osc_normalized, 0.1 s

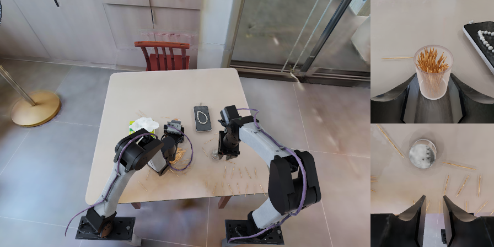R 276 -178 77, 17 8 -98, -10 -99 -10, 25. L 460 32 26, 99 -14 1, -14 -99 -1, 42. Camera -101 -18 869, 57 1 -82, 2 -100 1

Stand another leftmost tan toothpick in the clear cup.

[-0.010, -0.003, -0.045, -0.007, 0.005, 0.006, 0.42, 0.000, 0.000, 0.000, 0.000, 0.000, 0.000, 0.23]
